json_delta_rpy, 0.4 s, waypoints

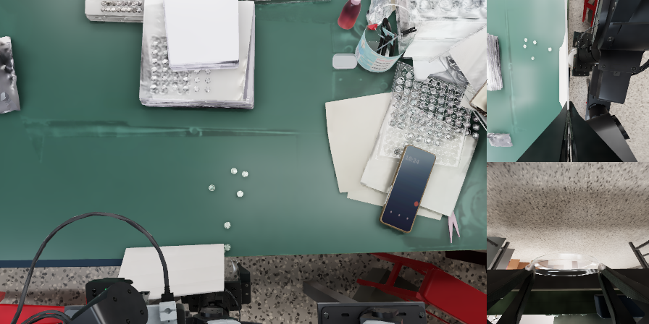R 103 58 -43, 53 1 -85, -2 100 0, 92. L 76 158 178, 24 -25 -94, -97 -7 -23, 1. Camera 144 2 797, 23 0 -97, -1 -100 0

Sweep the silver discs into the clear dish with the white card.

{"right": {"position": {"x": -1.4, "y": 0.2, "z": -0.5}, "grip": 0.89}, "left": {"position": {"x": -30.0, "y": 9.9, "z": -0.2}, "rotation": {"roll": 1.1, "pitch": -0.9, "yaw": -4.8}, "grip": 0.00}}
